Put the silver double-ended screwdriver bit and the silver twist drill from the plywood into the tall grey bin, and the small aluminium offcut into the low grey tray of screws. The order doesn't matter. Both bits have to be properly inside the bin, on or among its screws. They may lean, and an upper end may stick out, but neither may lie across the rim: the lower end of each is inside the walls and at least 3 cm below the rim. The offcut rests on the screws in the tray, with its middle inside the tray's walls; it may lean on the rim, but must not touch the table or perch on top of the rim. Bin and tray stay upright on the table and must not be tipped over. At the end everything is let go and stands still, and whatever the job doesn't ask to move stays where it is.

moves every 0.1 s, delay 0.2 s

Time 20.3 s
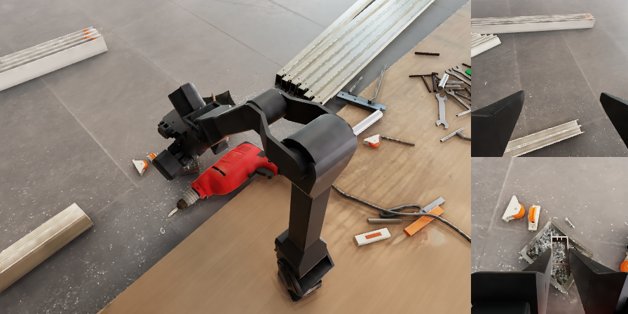C554 R465653364457582538565500576016 L391587315463562570588498548086

R500510500
R501506500500501500516
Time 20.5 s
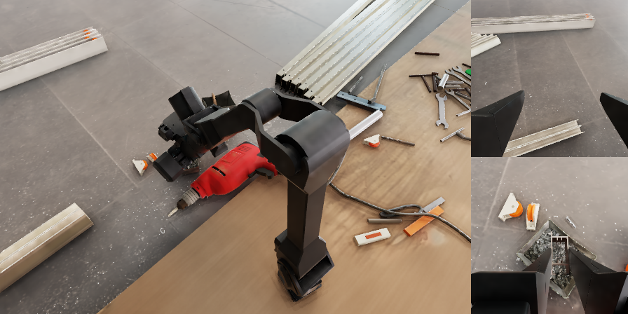C554 R465655364457582538565500576016 L391587315463562570588498548086

R500502500500501500516
R500500500500500500515
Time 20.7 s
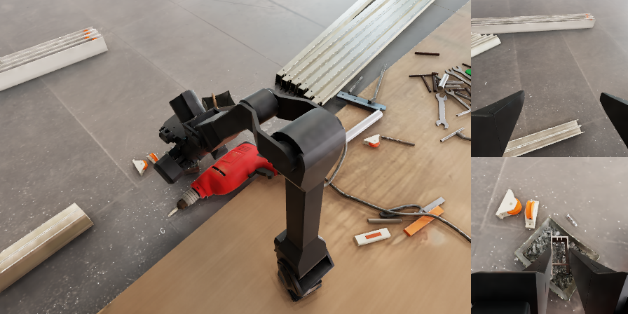C554 R465656364456581538566499576016 L391587315463562570588498548086

hold
R501492500
